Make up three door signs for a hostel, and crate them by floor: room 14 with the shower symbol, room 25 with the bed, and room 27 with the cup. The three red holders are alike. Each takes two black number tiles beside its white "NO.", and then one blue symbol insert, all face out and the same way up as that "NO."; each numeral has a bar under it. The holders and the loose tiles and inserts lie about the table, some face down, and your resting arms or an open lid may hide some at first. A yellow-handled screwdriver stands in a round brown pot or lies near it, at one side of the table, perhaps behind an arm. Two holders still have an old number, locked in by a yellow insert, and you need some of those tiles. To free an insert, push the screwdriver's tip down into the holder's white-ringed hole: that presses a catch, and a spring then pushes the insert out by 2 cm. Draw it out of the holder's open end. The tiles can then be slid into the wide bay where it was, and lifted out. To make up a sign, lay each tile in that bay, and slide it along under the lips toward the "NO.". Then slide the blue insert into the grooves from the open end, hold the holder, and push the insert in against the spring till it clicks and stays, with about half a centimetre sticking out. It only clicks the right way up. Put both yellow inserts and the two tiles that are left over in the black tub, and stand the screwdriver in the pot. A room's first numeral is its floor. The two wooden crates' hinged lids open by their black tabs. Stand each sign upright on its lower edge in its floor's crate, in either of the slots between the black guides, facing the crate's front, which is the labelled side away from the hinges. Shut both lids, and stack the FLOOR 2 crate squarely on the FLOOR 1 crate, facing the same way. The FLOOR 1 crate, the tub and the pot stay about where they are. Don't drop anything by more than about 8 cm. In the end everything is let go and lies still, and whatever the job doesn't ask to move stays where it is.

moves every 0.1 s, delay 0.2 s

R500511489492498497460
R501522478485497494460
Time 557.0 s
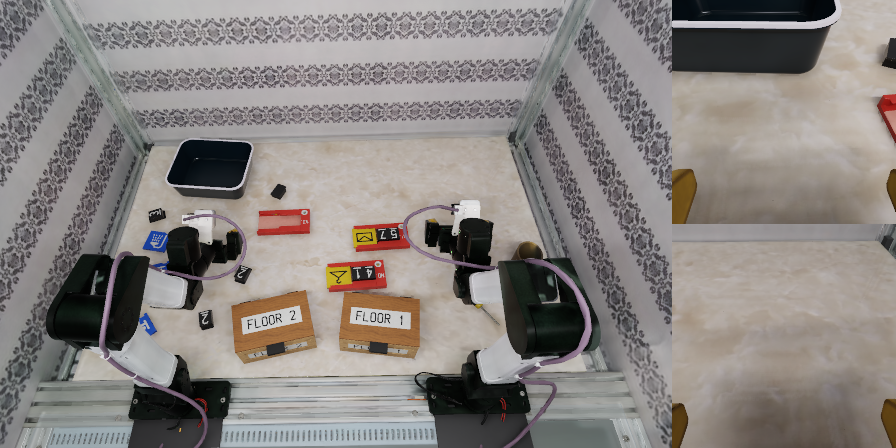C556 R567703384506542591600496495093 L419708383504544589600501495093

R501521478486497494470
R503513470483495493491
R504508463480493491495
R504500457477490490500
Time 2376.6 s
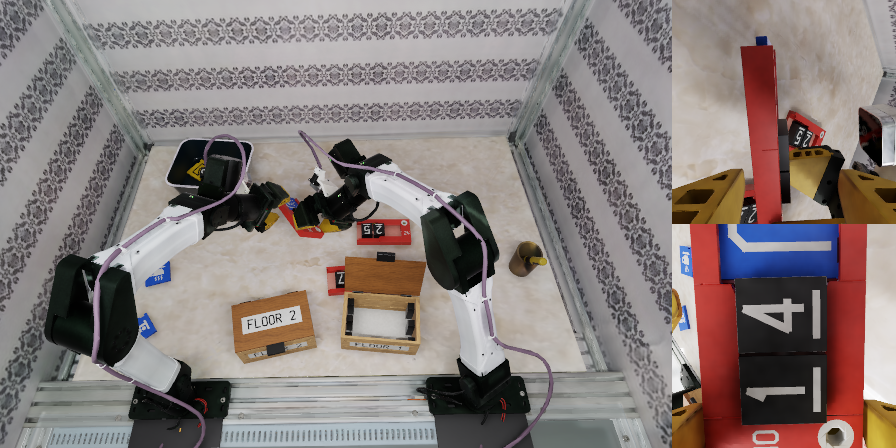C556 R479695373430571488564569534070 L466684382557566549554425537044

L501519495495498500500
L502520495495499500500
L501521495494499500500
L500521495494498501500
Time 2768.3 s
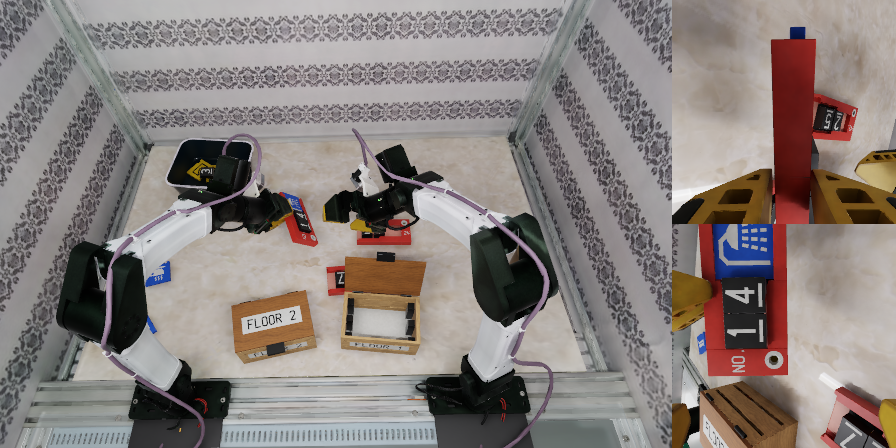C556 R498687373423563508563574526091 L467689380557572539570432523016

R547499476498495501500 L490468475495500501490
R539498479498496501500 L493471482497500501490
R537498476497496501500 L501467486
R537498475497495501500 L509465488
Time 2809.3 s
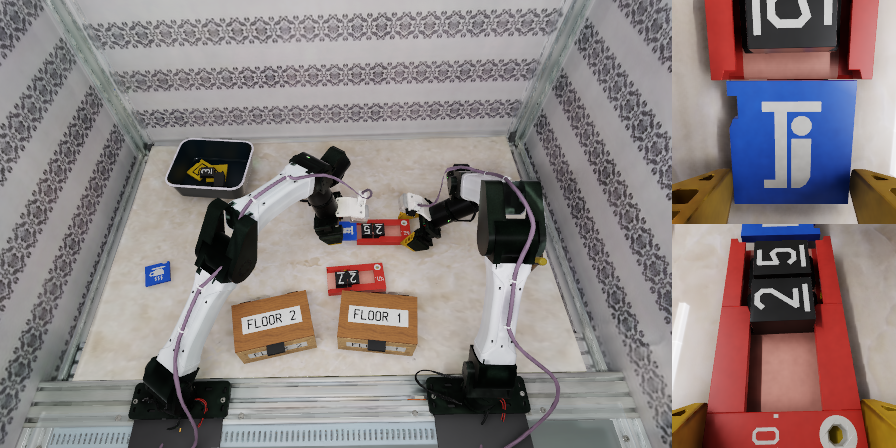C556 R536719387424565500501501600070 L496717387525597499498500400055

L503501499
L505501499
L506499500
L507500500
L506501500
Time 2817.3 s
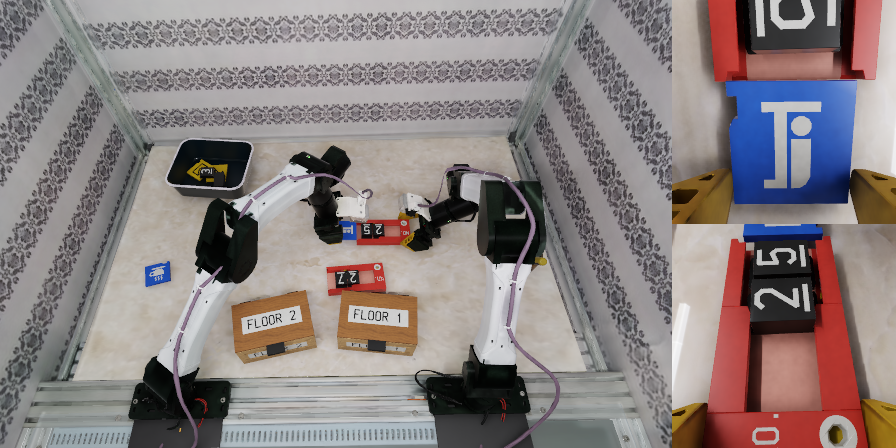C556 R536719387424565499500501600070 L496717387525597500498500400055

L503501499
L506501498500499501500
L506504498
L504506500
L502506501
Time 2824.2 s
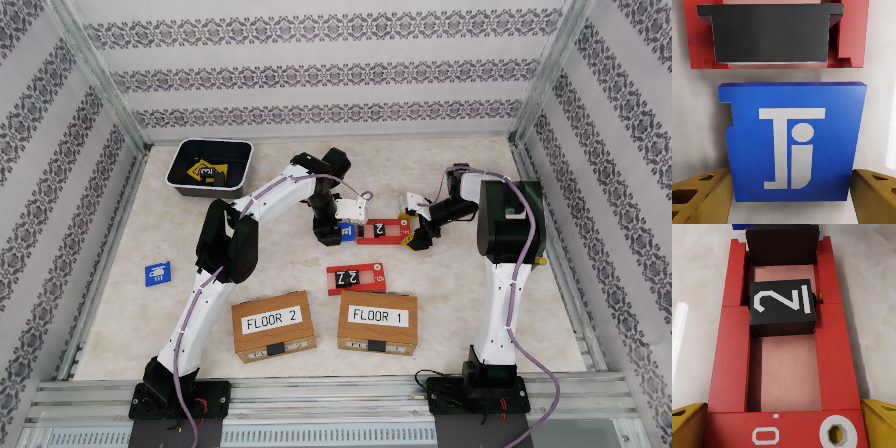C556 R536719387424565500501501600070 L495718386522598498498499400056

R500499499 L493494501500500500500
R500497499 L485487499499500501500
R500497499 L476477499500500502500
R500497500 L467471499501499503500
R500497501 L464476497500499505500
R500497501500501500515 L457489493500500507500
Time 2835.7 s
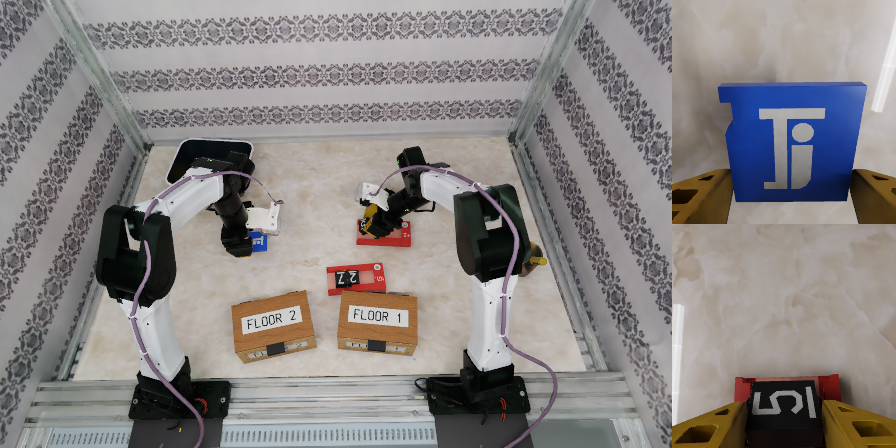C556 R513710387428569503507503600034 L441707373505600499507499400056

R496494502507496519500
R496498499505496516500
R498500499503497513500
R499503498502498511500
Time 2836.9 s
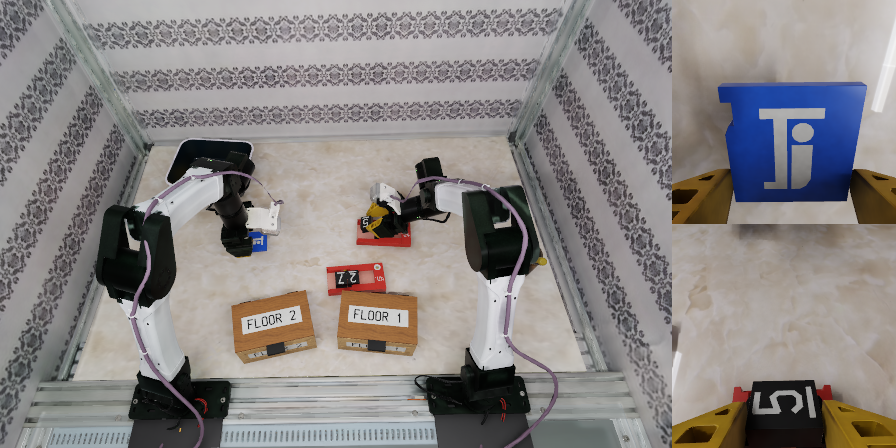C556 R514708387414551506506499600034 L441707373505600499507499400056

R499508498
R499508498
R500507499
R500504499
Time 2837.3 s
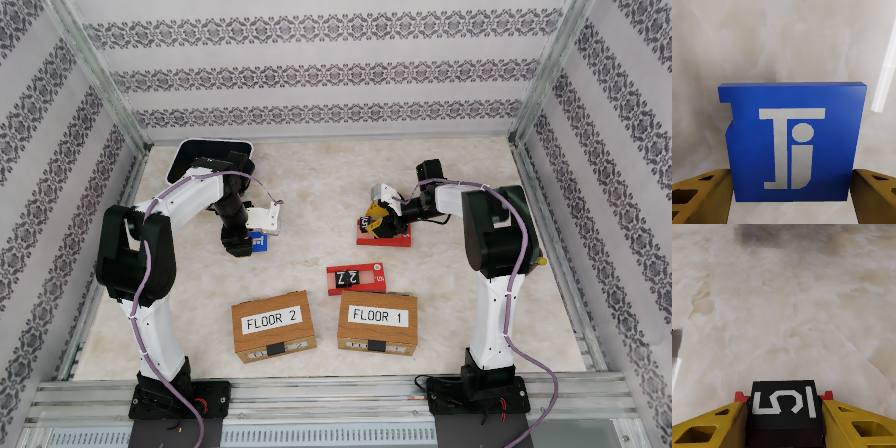C556 R514709387412547505505499600034 L441707373505600499507499400056

hold
hold
hold
R499503502501500501500
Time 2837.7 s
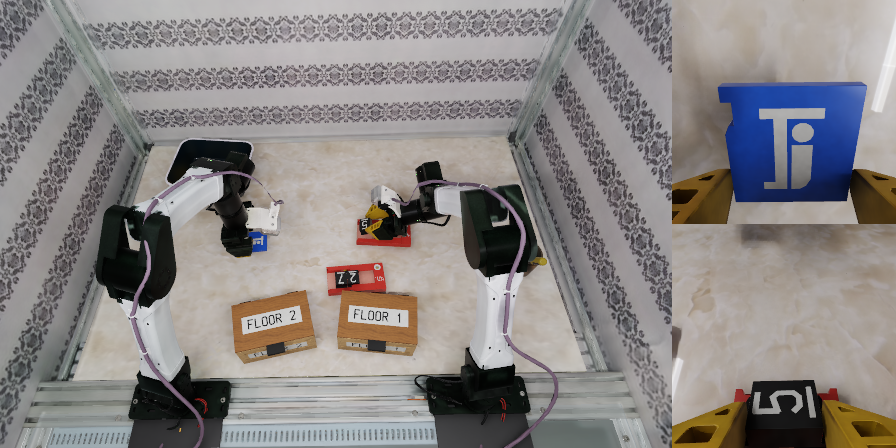C556 R514710387412547505505500600034 L441707373505600499507499400056

R498505504502499503500
R498508504501499504500
R499509503500499504500
R500506502500500503500
R500505501500500503500
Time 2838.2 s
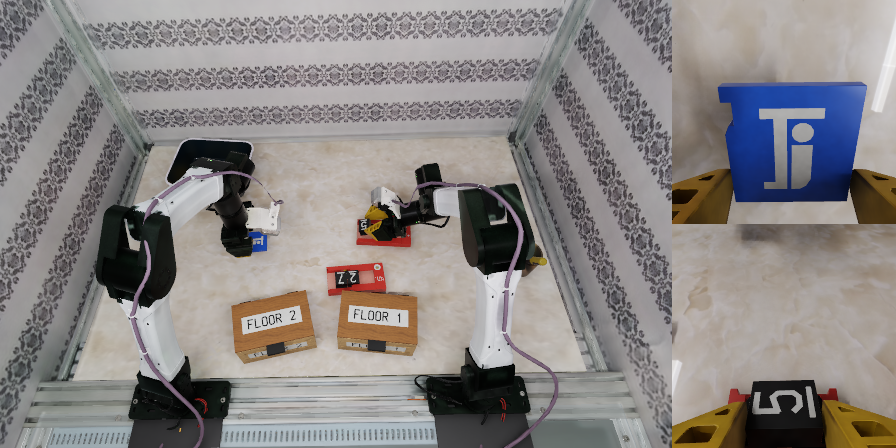C556 R513712387411545504505500600034 L441707373505600499507499400056

R500505500500500503500
R501507499
R501505499
R500502500
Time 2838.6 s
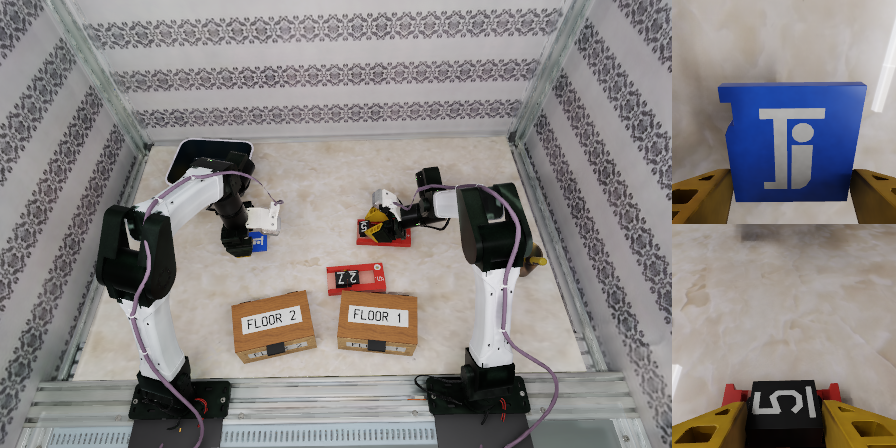C556 R513714387410543504505500600034 L441707373505600499507499400056

R500502500
R500502500
R500502500
R500502500
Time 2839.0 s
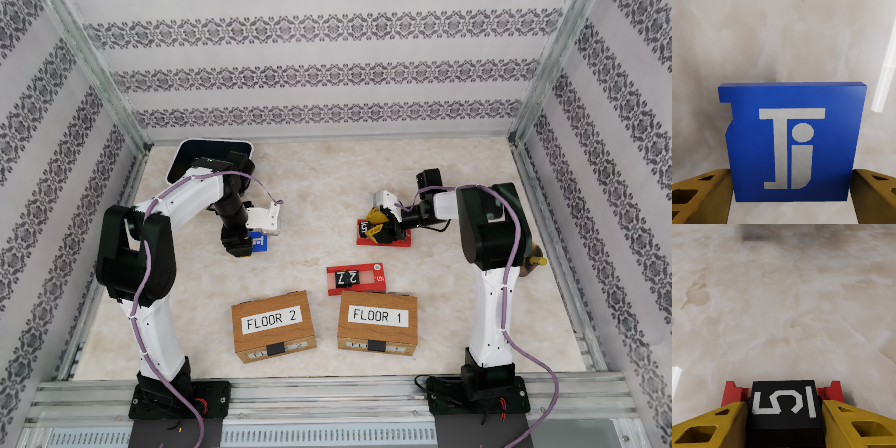C556 R513714387409542504505500600034 L441707373505600499507499400056

R500502500
R500502500
R500502500
R500502500
R501502500
R501502500
R501502500
R502503500500500501500
R503505500
R503505500
R502505500
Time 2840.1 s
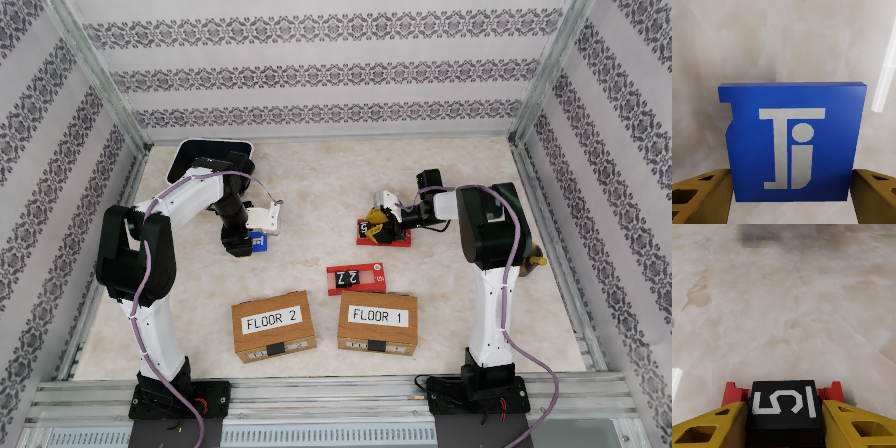C556 R513714387408540504504500600034 L441707373505600499507499400056

R502505500
R502505500
R502505500500501499517
R502505500500501499517
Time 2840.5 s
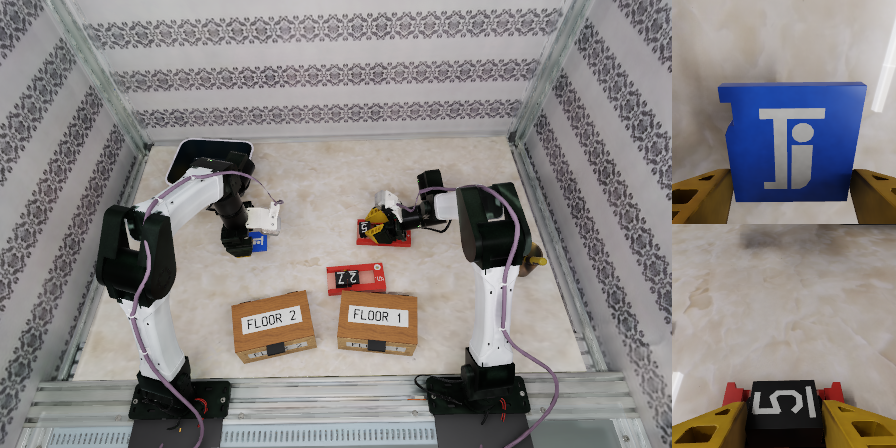C556 R513714387408539504504500600034 L441707373505600499507499400056

R502505499499501499512
hold
R501499502
R501499502
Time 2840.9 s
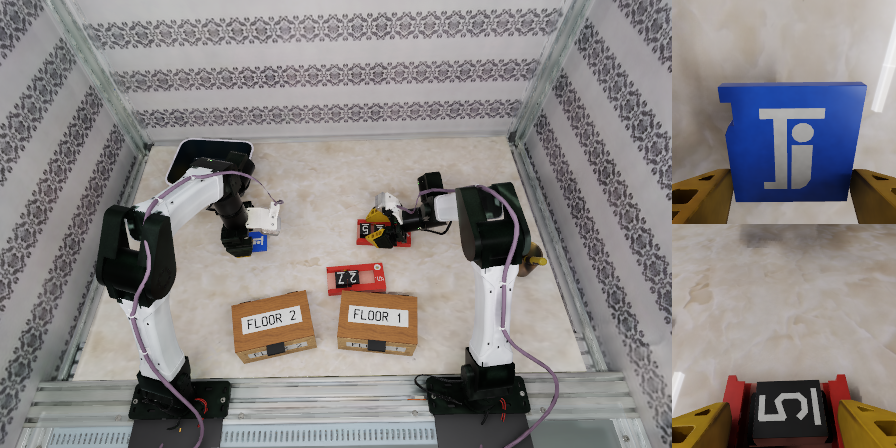C556 R514716387408539504504501600050 L441707373505600499507499400056

R501493497498500498500
R502486493495500497500
R507469489496499495500
R513453485496499493500
R526451487500498494540
R535451492504497496540
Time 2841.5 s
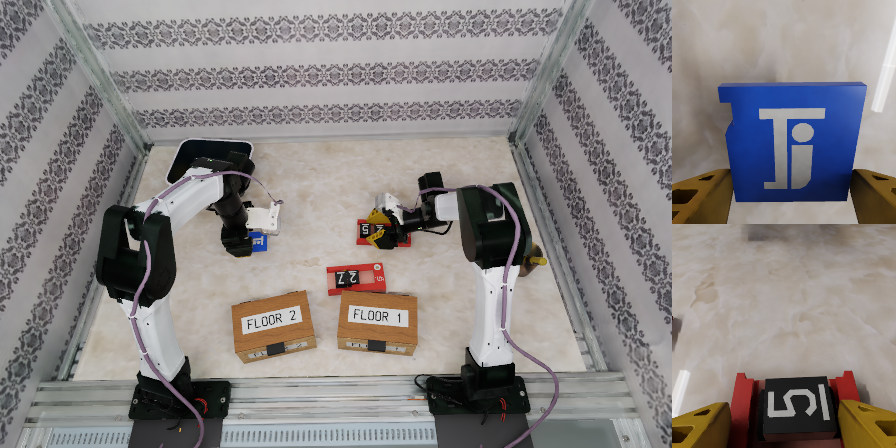C556 R515715385409542502504505600050 L441707373505600499507499400056

R538461492506496498524
R539477492505496498500
R537486492505495499500
R532490495505495499500
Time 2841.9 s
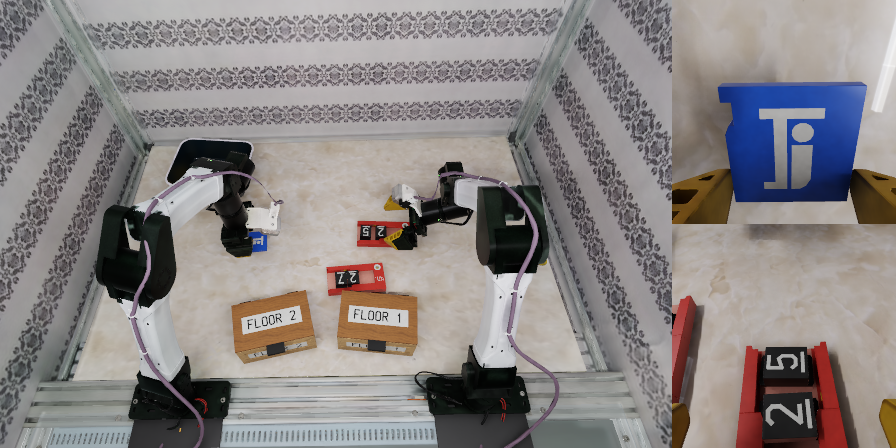C556 R528707384412547504506503600093 L441707373505600499507499400056

R526500497503497500500
R518509496
R513511496498498502500
R510507499498498502500
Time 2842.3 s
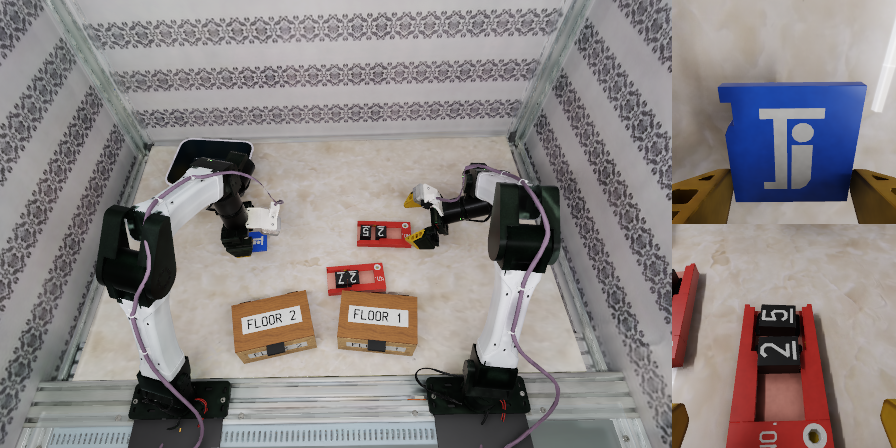C556 R538707385413549506505497600093 L441707373505600499507499400056

R508502501
R505497501
R503496500
R503497499498500502500
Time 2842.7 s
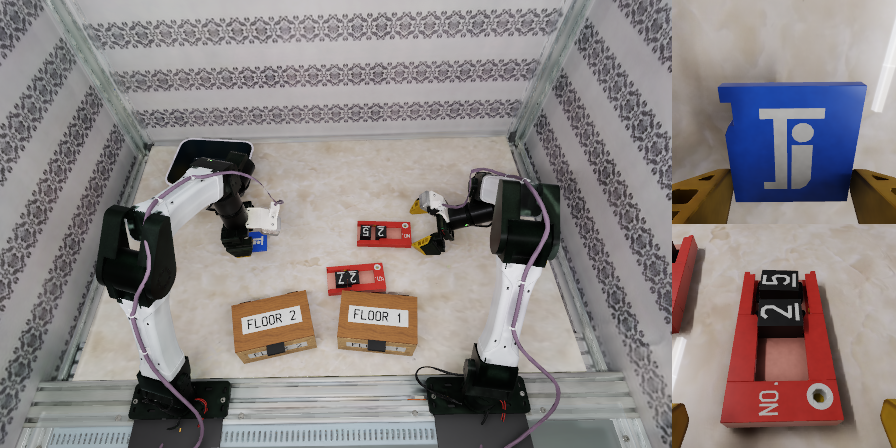C556 R543713385413549505504498600093 L441707373505600499507499400056

R503497499498500502500
R504498500497501503500
R504499500497500503500
R502498500497500503500
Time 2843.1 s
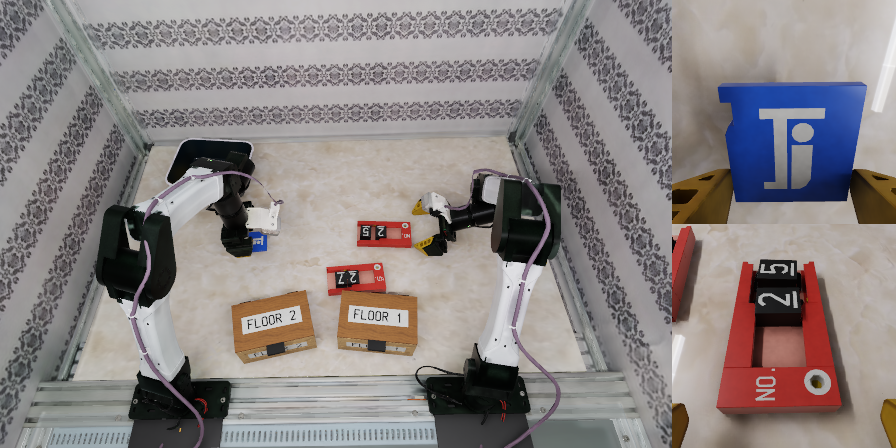C556 R544715385413549505505498600093 L441707373505600499507499400056

R500494500498500503500
R498490499
R498490499
R498490500
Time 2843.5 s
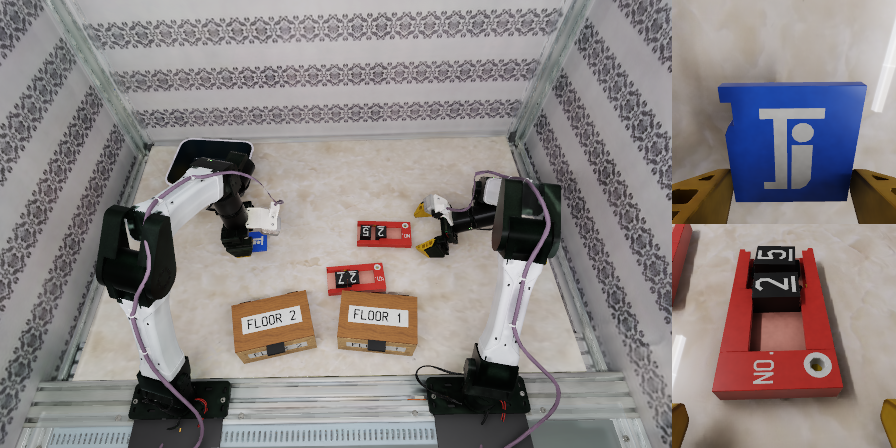C556 R545717385413549505505499600093 L441707373505600499507499400056

R498490500
R498490500
R498492499
R498494498
R498495499
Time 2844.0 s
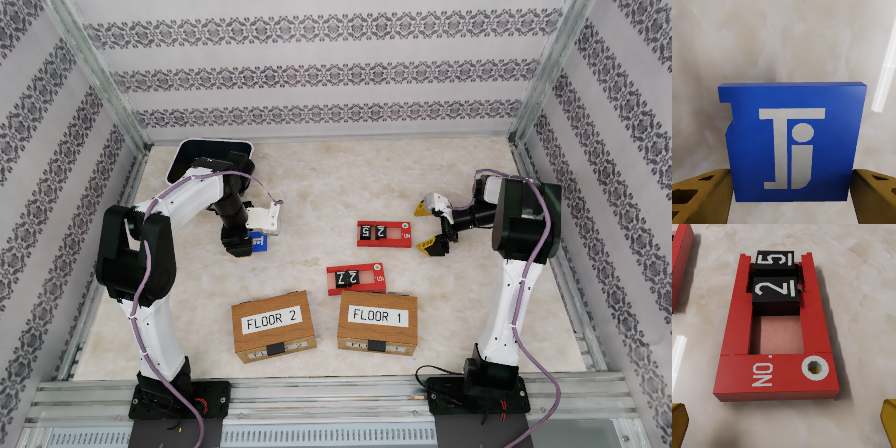C556 R545716385413549504505500600093 L441707373505600499507499400056

R498496501
R499497502
R499497502
R499498501
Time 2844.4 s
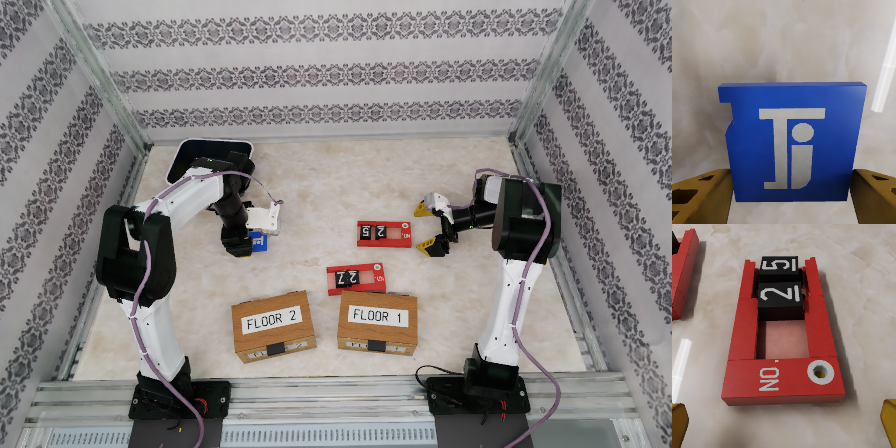C556 R545715385412548504505501600093 L441707373505600499507499400056

hold
hold
hold
R492503502
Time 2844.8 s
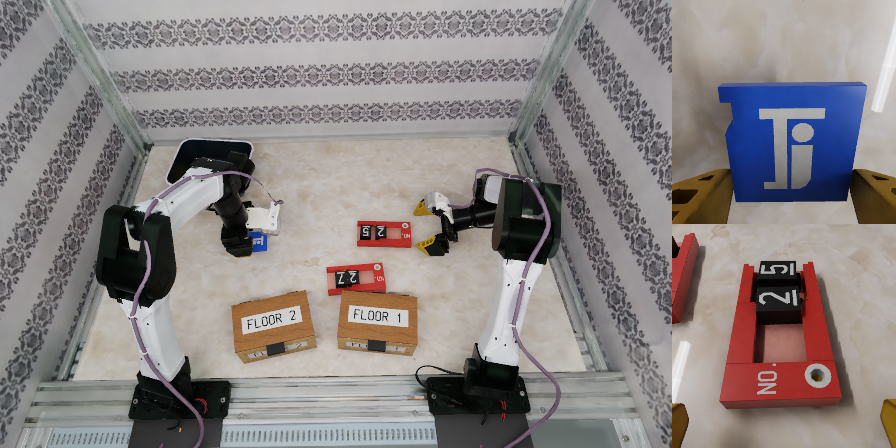C556 R545714385412547504505501600093 L441707373505600499507499400056

R487506503502500499500
R484508505
R483508503
R485506502
R488505501502500500500
R489504500
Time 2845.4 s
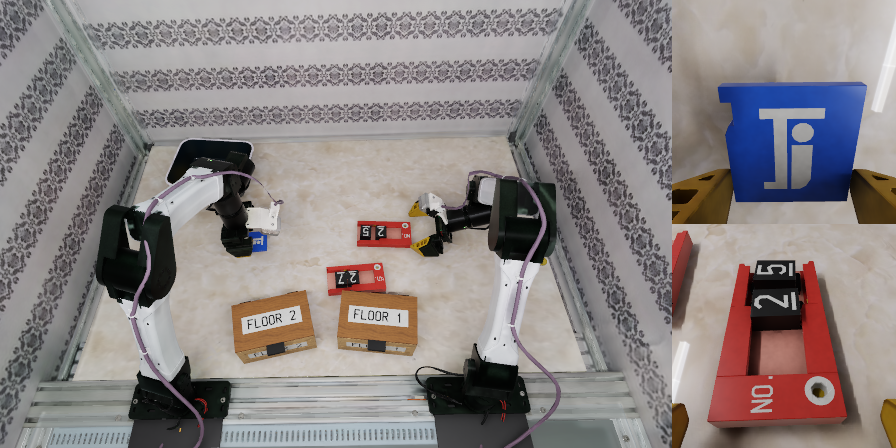C556 R541716386412547504505501600093 L441707373505600499507499400056

R488503499
R488503498502499500500
R488503498
R490500500
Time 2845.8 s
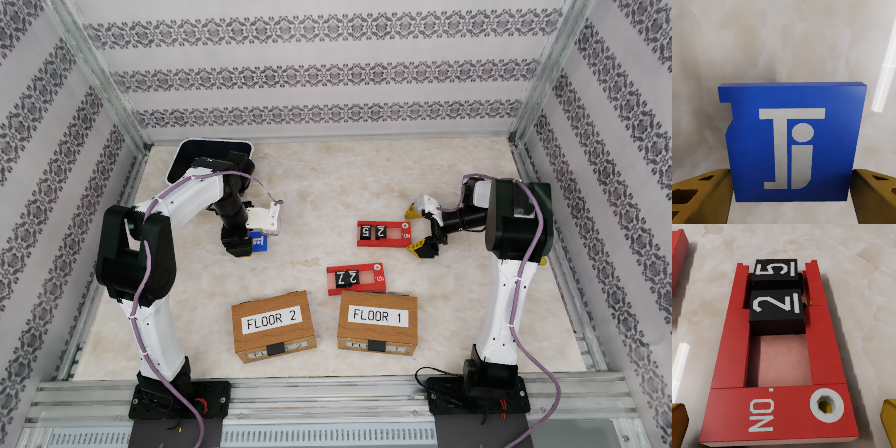C556 R539718385412547503505502600093 L441707373505600499507499400056

R493500500
R495498501
R496498501
R496498501
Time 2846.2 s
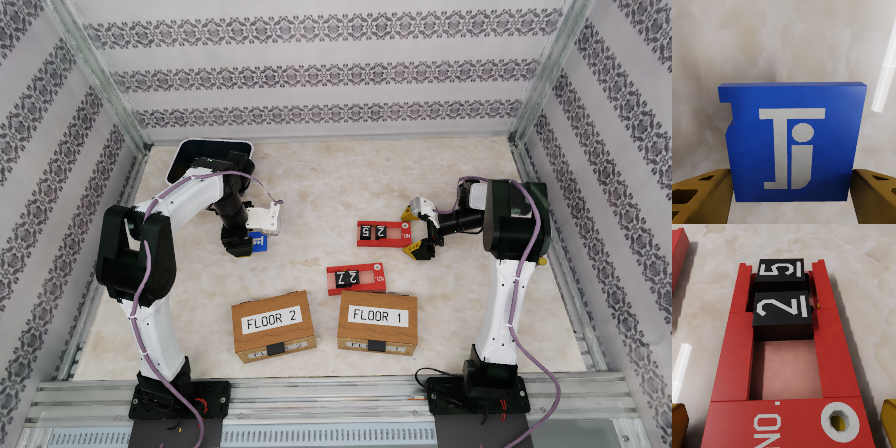C556 R537719385412547503505503600093 L441707373505600499507499400056

R496498501
R496497501
R498497500
R499497500
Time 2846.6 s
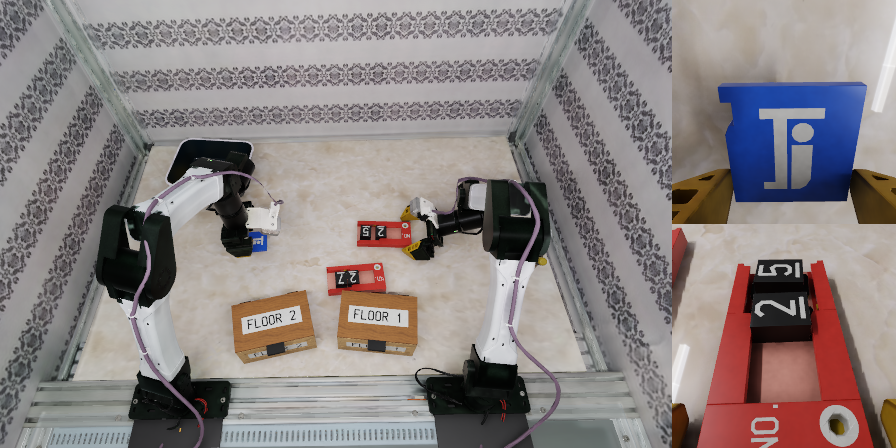C556 R536720385411546503505501600093 L441707373505600499507499400056

R501497501
R501498501
hold
hold
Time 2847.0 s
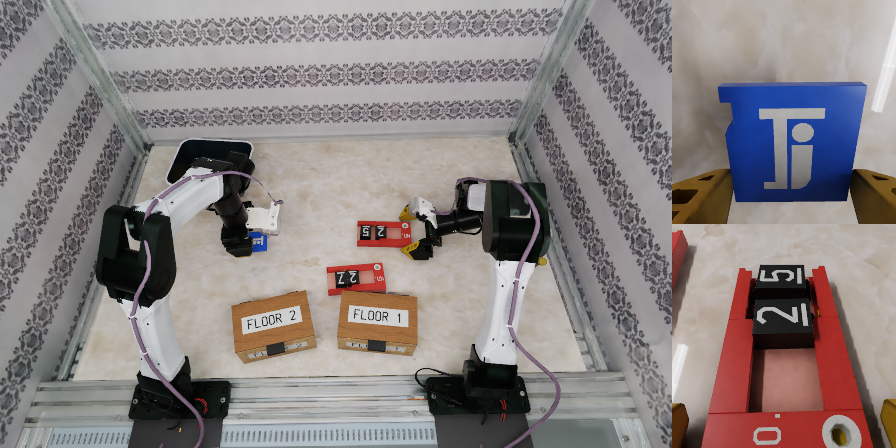C556 R536719385412546504504500600093 L441707373505600499507499400056

hold
hold
R501501500499499499469
R501501500500499499469
R501501500499500499483
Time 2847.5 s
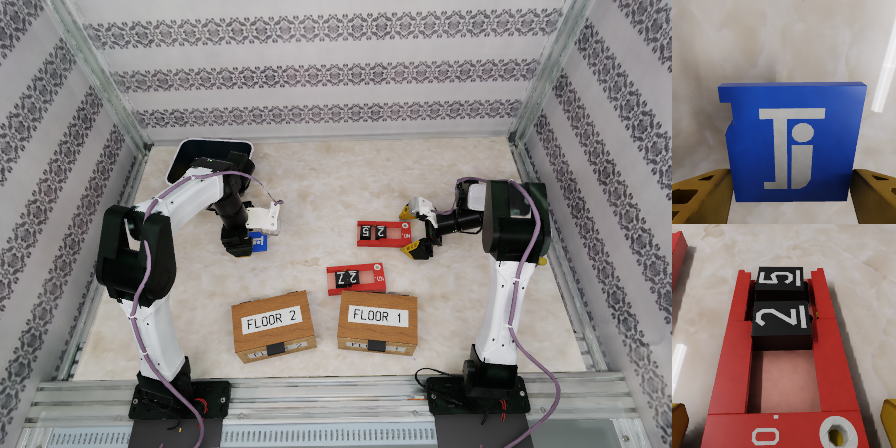C556 R536719385412546504504500600079 L441707373505600499507499400056

R501501500499500499492
R501501500499500499492
R501501500499500499492
hold
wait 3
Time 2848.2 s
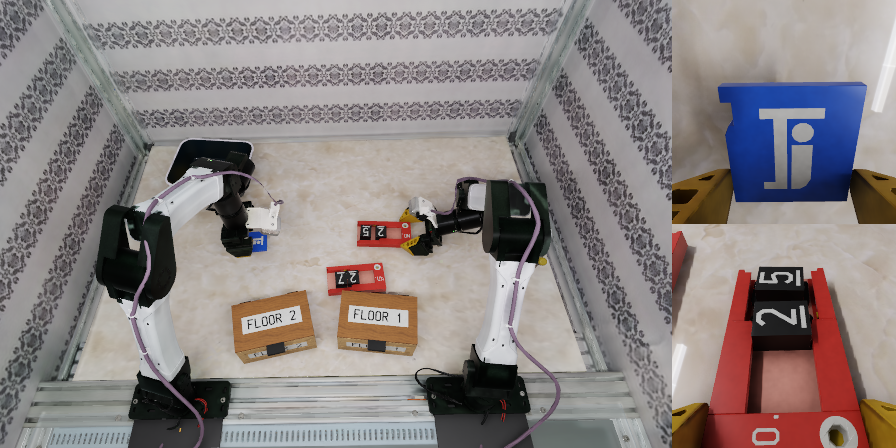C556 R536719385412547504504500600070 L441707373505600499507499400056

R500492499498500500490
R500483498496501500490
R489473500498501500490
R478464503500500501490
